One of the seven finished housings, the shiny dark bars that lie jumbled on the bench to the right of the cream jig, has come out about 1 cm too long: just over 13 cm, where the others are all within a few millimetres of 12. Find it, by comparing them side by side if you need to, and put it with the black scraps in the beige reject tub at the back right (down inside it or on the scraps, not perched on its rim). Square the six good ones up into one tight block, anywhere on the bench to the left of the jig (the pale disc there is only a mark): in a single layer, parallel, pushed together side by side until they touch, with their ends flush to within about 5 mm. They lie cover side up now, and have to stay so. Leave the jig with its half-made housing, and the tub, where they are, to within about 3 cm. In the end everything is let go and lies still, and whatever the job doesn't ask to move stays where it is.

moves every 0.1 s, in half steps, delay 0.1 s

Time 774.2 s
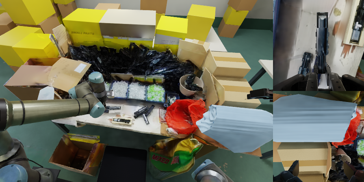C550 R628610334503588548401498511087 L434703377499600498506499400018

L396514480502526498490
L416512481502522500490
L439510485502514500490
L464506490502508500490
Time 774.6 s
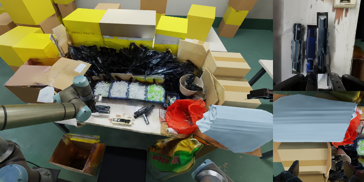C550 R628610334503588548401498511087 L418705374499600500492500400018

L483504495
L496500499
hold
hold
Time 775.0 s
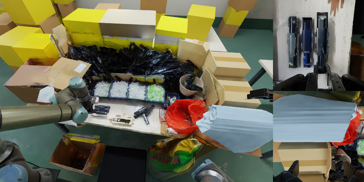C550 R628610334503588548401498511087 L416706373499600501490500400018

hold
L498512500
L498524500
L498532500
L498528498
L498522498
L498516498
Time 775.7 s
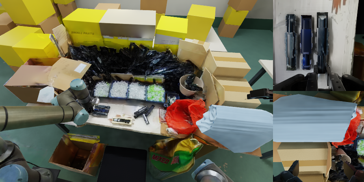C550 R628610334503588548401498511087 L416710373500600501490501400018

L500514500
L500508500
L500506500
L500504498498500500514
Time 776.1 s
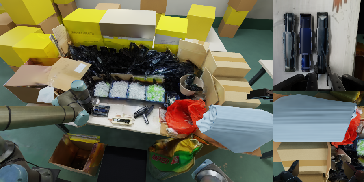C550 R628610334503588548401498511087 L416712373499600501490501400018

L500504498498500500506
L500502498498500500506
hold
hold
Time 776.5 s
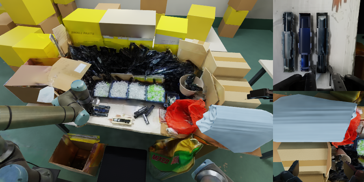C550 R628610334503588548401498511087 L416712373499600500490500400023

hold
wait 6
L500488500
L500476500
L500466502
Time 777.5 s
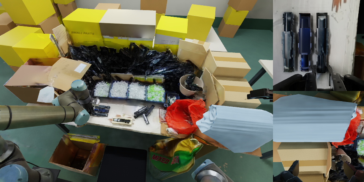C550 R628610334503588548401498511087 L416710373499600499490499400023

L500466502
L500466502502500500519
L500466500502500500519
L500466500502500500517
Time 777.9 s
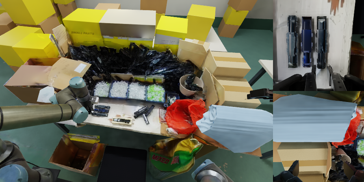C550 R628610334503588548401498511087 L416704373499600500490500400040

L500478500500500500505
L502490500
hold
hold
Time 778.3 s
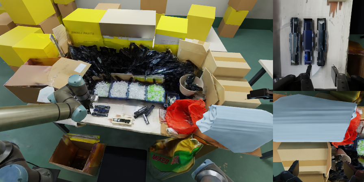C550 R628610334503588548401498511087 L416702373499600500490500400042

hold
R499502504500496498500
R496506515497488496500
R489514530493474493500
R482524550488460488500
R468534568485448482500
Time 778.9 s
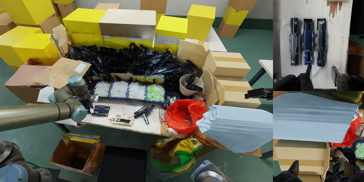C550 R626612338500589545400502498087 L416702373499600500490500400042

R455546584482436479500
R437560599482426477500
R416572611482416475500
R389586617481410473500
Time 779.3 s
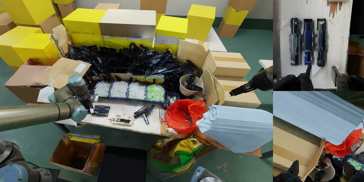C550 R616622355496594534412513455087 L416702373499600500490500400042

R363598617481406469500
R336612611483402468500
R314622601485400468500
R295630584487400468500
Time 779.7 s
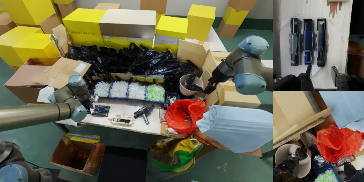C550 R588641375498598521457518412087 L416702373499600500490500400042

R283636561489404467500
R279638537489408469500
R286634514491414471500
R301626495492422473500
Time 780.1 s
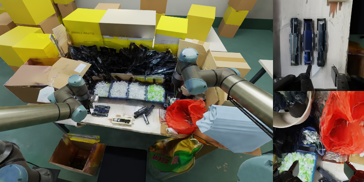C550 R545668383507598516523514404087 L416702373499600500490500400042

R325612480494432477500
R356594474495444481500
R393572475498458486500
R433546484499474492500
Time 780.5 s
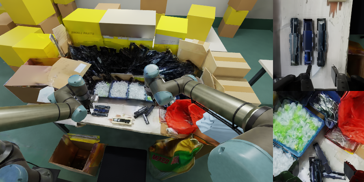C550 R521683379513598516553507415087 L416702373499600500490500400042

R470520493499490496500
R492504499
hold
hold
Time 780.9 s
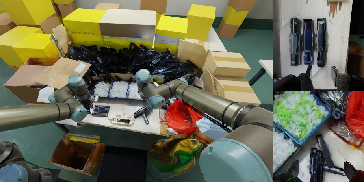C550 R518685379514598517556506418087 L416702373499600500490500400042

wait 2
R505532507500498500500
R513590516500496502500
R517614520
R512578510
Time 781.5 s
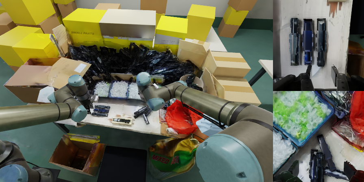C550 R519697381513598517558507419087 L416702373499600500490500400042

R503524504
hold
hold
hold
R500506500500500502460
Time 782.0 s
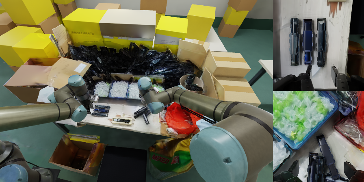C550 R520700381513598517558507419087 L416702373499600500490500400042

R502512502500500502460
R502514502500500502460
R502514502500500500471
R502512502500500500488
